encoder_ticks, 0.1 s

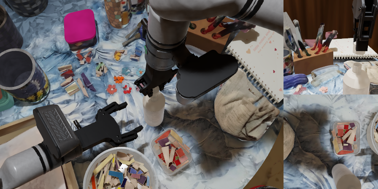R joints 81 94 -113 -68 -105 -104 50, 351 -50 219, -1 5 -100, -18 98 5, 21. L joints -20 -96 118 70 60 54 -83, 332 19 137, 18 -90 -40, -98 -20 1, 60. Camera 147 58 797, 32 -13 -94, -36 -93 0
2973,3121,766,1278,853,868,2615,21,1824,961,3389,2846,2728,2657,1106,60

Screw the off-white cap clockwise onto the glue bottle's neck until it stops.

2997,3133,750,1301,842,861,2613,0,1811,960,3399,2846,2743,2640,1089,62
